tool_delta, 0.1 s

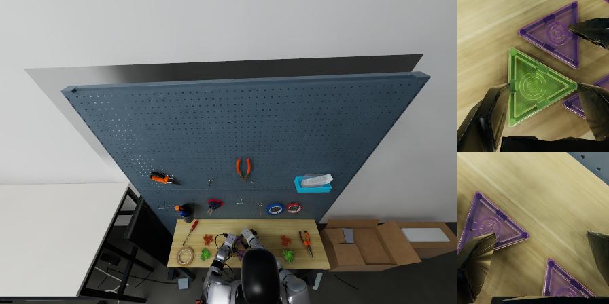R 73 1213 381, -36 72 59, 75 -15 64, 82. L -17 1214 320, 31 85 42, 87 -7 -49, 59. Camera 1237, -3 73 69, 100 4 0

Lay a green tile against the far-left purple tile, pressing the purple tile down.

R497500500500499500500 L503500500500501500494
